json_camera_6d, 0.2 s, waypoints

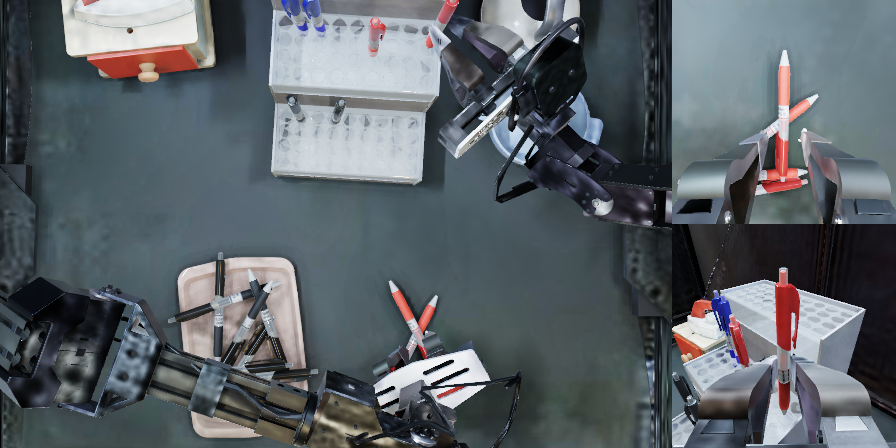R 103 -182 623, -66 -74 15, 75 -66 3, 9. L 97 148 791, 14 -24 96, 85 -46 -24, 26. Camera 852, 1 -2 -100
{"right": {"position": [0.103, -0.182, 0.623], "rotation": [-0.083, -0.133, -0.988, 0.747, -0.665, 0.027], "gripper": 0.009}, "left": {"position": [0.097, 0.148, 0.791], "rotation": [-0.504, -0.853, -0.139, 0.853, -0.465, -0.239], "gripper": 0.026}}

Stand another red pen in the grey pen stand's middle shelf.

{"right": {"position": [0.104, -0.182, 0.626], "rotation": [-0.088, -0.135, -0.987, 0.747, -0.664, 0.024], "gripper": 0.000}, "left": {"position": [0.097, 0.148, 0.791], "rotation": [-0.503, -0.853, -0.140, 0.853, -0.463, -0.239], "gripper": 0.027}}
